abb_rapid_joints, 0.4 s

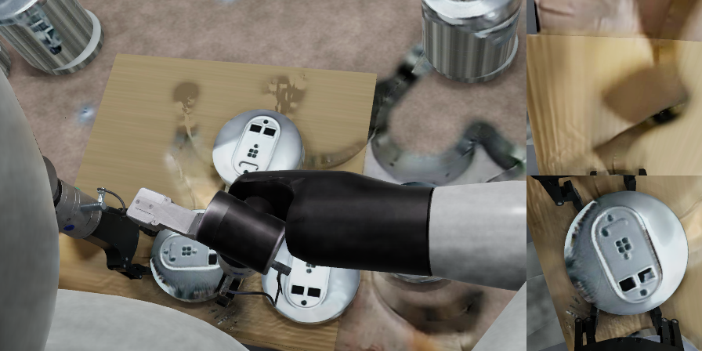R joints 56 27 -96 -109 84 60 -34, 251 29 19, 9 25 -96, 95 -31 1, 64. L joints -85 54 130 -113 136 -31 15, 270 171 19, 2 -27 -96, 100 4 1, 51. Camera 31 -196 869, 39 22 -89, 15 -97 -18
T_ROB_R: MoveAbsJ [55.6,26.9,-96.5,-108.6,84.5,59.8,-33.8], vmax, fine, tool0;
T_ROB_R: g_MoveTo 63.7;
T_ROB_L: MoveAbsJ [-84.9,54.5,130.3,-113.5,136.3,-31.4,14.6], vmax, fine, tool0;
T_ROB_L: g_MoveTo 51.1;

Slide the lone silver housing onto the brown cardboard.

T_ROB_R: MoveAbsJ [59.3,27.5,-101.7,-109.5,84.9,53.9,-32.6], vmax, fine, tool0;
T_ROB_R: g_MoveTo 61.3;
T_ROB_L: MoveAbsJ [-85.0,55.8,131.4,-113.0,137.9,-28.7,15.9], vmax, fine, tool0;
T_ROB_L: g_MoveTo 52.3;
